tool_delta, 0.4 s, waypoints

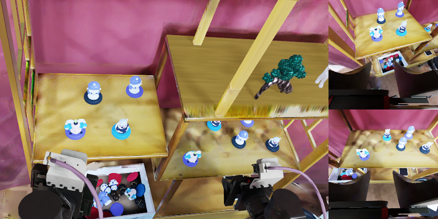R 361 771 379, -17 30 94, 98 0 18, 59. L -45 664 300, 11 26 96, 99 2 -12, 60. Camera 1158, 17 79 59, 98 -22 0

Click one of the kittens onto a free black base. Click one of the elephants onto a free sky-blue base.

R498500503500500501501 L561546509509518492499
